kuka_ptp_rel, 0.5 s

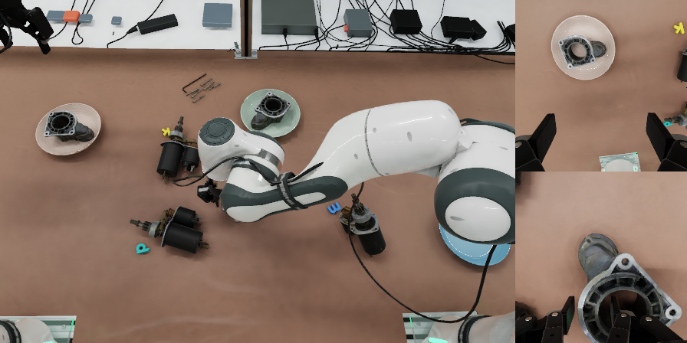R joints 33 46 28 -93 -27 131 69, 369 55 43, 0 0 -100, 5 -100 0, 44. L joints -2 19 0 -80 2 90 8, 619 499 358, -14 3 -99, -19 -98 -1, 88. Camera -2 -4 951, 46 -3 -89, -1 -100 3

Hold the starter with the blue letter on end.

R: PTP_REL {A1 -1.50, A2 -4.40, A3 2.11, A4 -0.33, A5 2.19, A6 -3.95, A7 -1.04}
R: GRIP(47.0)
L: PTP_REL {A1 -1.22, A2 -3.67, A3 -2.19, A4 -6.55, A5 0.40, A6 3.36, A7 2.32}
